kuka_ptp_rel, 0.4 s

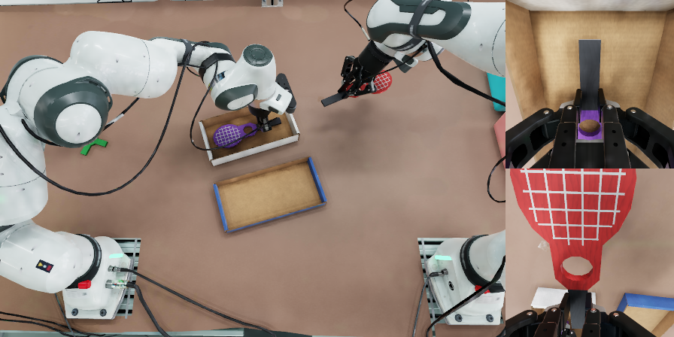R joints 46 19 -25 -119 45 125 58, 482 -210 143, -20 41 -89, -91 -42 1, 21. L joints -21 44 -28 -101 27 138 9, 439 39 25, -2 -1 -100, -95 -30 2, 22. Camera -65 22 1036, 33 4 -94, 1 -100 -4

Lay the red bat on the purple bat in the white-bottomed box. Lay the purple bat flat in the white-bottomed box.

R: PTP_REL {A1 0.53, A2 1.12, A3 0.53, A4 1.58, A5 1.04, A6 1.12, A7 3.54}
R: GRIP(0.0)
L: PTP_REL {A1 -0.09, A2 0.24, A3 0.16, A4 0.05, A5 0.11, A6 0.21, A7 -0.04}
L: GRIP(0.2)
